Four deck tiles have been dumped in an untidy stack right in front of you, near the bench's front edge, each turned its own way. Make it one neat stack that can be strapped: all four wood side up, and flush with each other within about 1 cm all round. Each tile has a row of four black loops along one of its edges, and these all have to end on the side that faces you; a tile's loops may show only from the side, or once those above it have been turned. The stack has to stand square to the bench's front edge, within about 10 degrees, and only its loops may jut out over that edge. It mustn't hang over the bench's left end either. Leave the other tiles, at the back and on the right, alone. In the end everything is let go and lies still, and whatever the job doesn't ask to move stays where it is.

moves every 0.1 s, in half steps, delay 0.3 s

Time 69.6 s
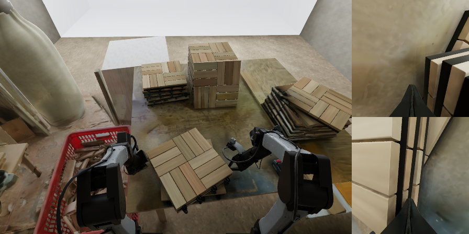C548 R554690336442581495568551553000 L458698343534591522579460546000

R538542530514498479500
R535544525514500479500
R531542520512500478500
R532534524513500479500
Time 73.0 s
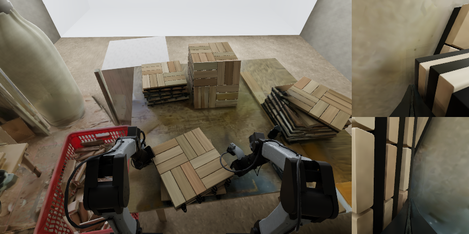C548 R557697334450586505576542549000 L466700350534593516583463541000

R440504435490548509500 L560480561509556476500
R425506427485548513500 L559482555509556476500
R435510430485528511500 L539488553510540484500
R453512441486510510500 L527492546508524491500
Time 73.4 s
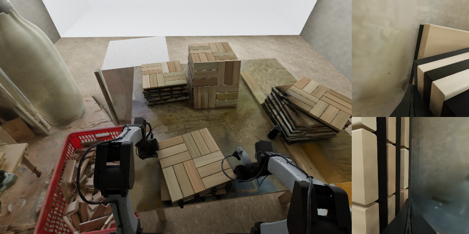C548 R558696329455587521587538531000 L470700359536593508590463524000

R469516453488498508500 L515496537506510494500
R473518458486494510500 L515498529506506494500
R472518463486492510500 L518498524506506494500
R472518464485492511500 L517498522506506494500
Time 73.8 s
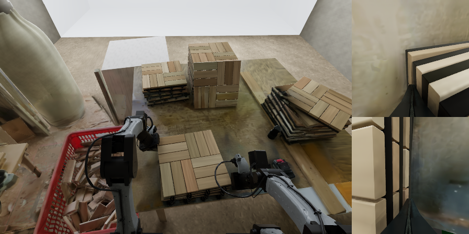C548 R553695322461587530592534518000 L470699367538592504592462510000

R472518464485492511500 L517498522506506494500
R472518464485492511500 L517498522506506494500
R472518464485492511500 L517498522506506494500
R473516466486492510500 L518498518506506494500
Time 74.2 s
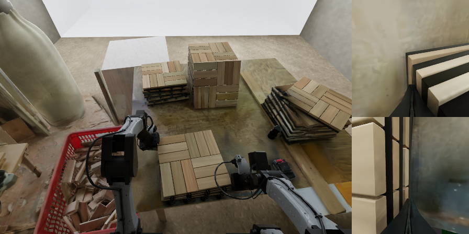C548 R553695322462587531592534518000 L470699368538593504592462510000

R474512470487492512500 L518496511506506492500
R478508475489494512500 L517496507504504493500
R479504479491494511500 L516498505502504493500
R480502481493494511500 L516498504502502493500
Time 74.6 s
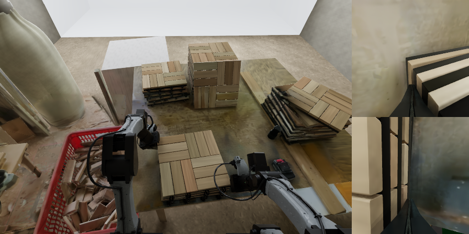C548 R553696321462588529592534518000 L470699369537593505592462508000

R483502484493494511500 L515498502502502493500
R486500490496496507500 L513498496
R488498495498496507500 L513498494
R491496497500498506500 L512498492
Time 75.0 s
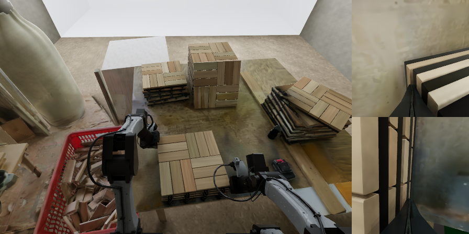C548 R552697319461588526592536518000 L470699371538592506592462507000

R491496499500498506500 L510498493
R491496499 L510500491
R492496500 L510500491
R492496500 L509500489
